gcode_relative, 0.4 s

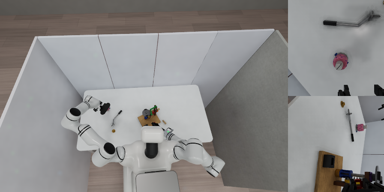R 271 -64 131, 65 56 -51, 39 32 86, 19. L 437 400 164, 32 12 -94, -80 57 -20, 56. Camera -120 43 1356, 48 -3 -88, -4 -100 1

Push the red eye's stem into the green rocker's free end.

T1 G91 G1 X10.2 Y22.2 Z20.4 A9.2 B-9.0 C-3.2 S0.0
T2 G91 G1 X28.7 Y-22.9 Z-26.3 A11.8 B0.7 C-3.9 S56.5
